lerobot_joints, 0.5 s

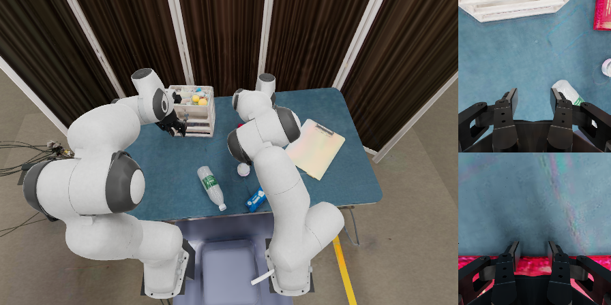R joints 36 47 -34 -99 35 135 -46, 656 -191 20, -1 0 -100, -25 -97 0, 36. L joints -6 -9 3 -138 -11 127 -28, 462 200 228, -4 -16 -99, -23 -96 16, 42. Camera -164 -34 1118, 51 1 -86, -2 -100 -2
{"right_j1.pos": 35.7, "right_j2.pos": 47.3, "right_j3.pos": -33.8, "right_j4.pos": -99.1, "right_j5.pos": 35.3, "right_j6.pos": 135.0, "right_j7.pos": -46.1, "right_grip.pos": 42, "left_j1.pos": -6.2, "left_j2.pos": -8.5, "left_j3.pos": 3.5, "left_j4.pos": -137.6, "left_j5.pos": -10.6, "left_j6.pos": 126.7, "left_j7.pos": -27.7, "left_grip.pos": 49}

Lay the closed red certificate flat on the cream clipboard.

{"right_j1.pos": 37.8, "right_j2.pos": 44.3, "right_j3.pos": -33.9, "right_j4.pos": -104.8, "right_j5.pos": 35.1, "right_j6.pos": 137.6, "right_j7.pos": -46.3, "right_grip.pos": 42, "left_j1.pos": -6.2, "left_j2.pos": -8.5, "left_j3.pos": 3.5, "left_j4.pos": -137.6, "left_j5.pos": -10.6, "left_j6.pos": 126.7, "left_j7.pos": -27.7, "left_grip.pos": 50}
